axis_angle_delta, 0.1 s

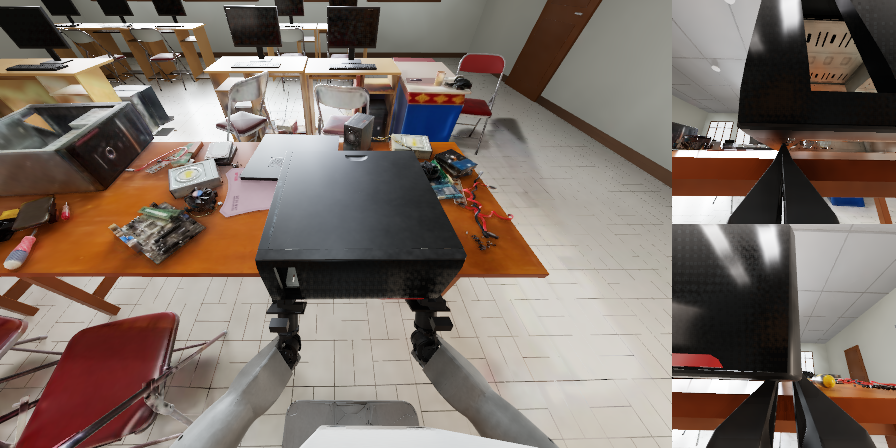R 441 -193 19, 65 2 76, 1 -100 1, 15. L 438 200 4, 69 0 73, -1 -100 1, 0. Base. Head 0 50. Camera 158 62 563, 65 0 -76, 1 -100 0

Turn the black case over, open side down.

right position: -0.3 -0.3 -1.6; rotation: 0.37 0.88 -0.31 2.9; gripper: 0.0
left position: 0.1 0.0 -0.4; rotation: 0.70 -0.02 0.71 0.3
head: 0.0 -0.1
